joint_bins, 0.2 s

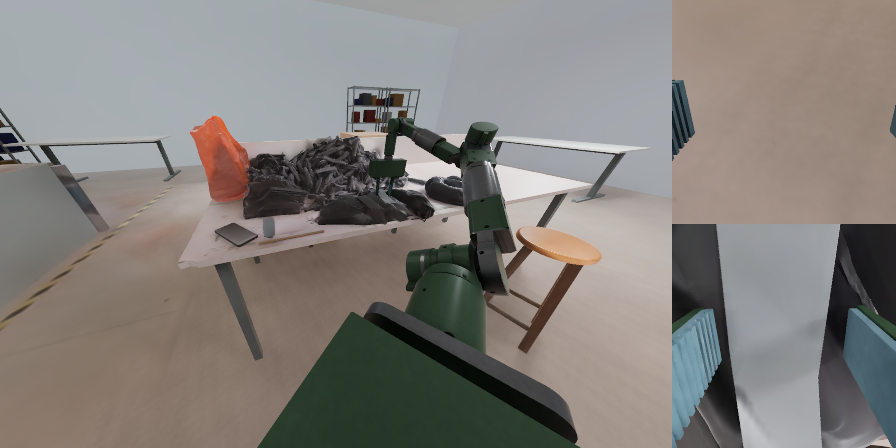R joints 58 23 -54 -45 103 105 17, 411 -874 73, 0 1 -100, -74 -67 -1, 55. L joints -84 -88 101 -98 13 44 -17, 642 403 -417, 75 2 -67, 2 -100 -1, 86. Torso joints 388. Base. Head -55 30. Camera 111 -42 391, 49 -71 -50, -82 -57 0

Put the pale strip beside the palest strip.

128 127 128 127 128 127 128 159 128 128 128 128 128 128 128 255 128 128 128 128 128 128
